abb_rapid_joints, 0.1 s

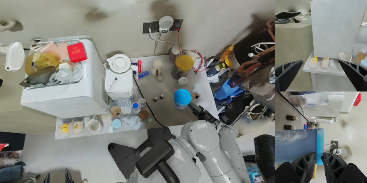R joints -176 -100 140 -127 -73 -45 -45, 112 -380 205, 99 7 -11, 10 8 99, 16. L joints 125 -77 -163 -123 -27 29 -77, 252 407 258, 89 -37 -25, -38 -92 -1, 79. Camera 124 19 1033, 28 -21 -94, -61 -79 0
T_ROB_R: MoveAbsJ [-175.7,-100.3,139.6,-127.2,-73.4,-44.6,-45.2], vmax, fine, tool0;
T_ROB_R: g_MoveTo 16.2;
T_ROB_L: MoveAbsJ [124.7,-77.2,-163.2,-123.4,-26.9,28.8,-77.2], vmax, fine, tool0;
T_ROB_L: g_MoveTo 78.8;

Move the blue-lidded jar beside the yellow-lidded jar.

T_ROB_R: MoveAbsJ [-172.0,-95.3,146.1,-118.2,-70.0,-49.3,-45.2], vmax, fine, tool0;
T_ROB_R: g_MoveTo 0.0;
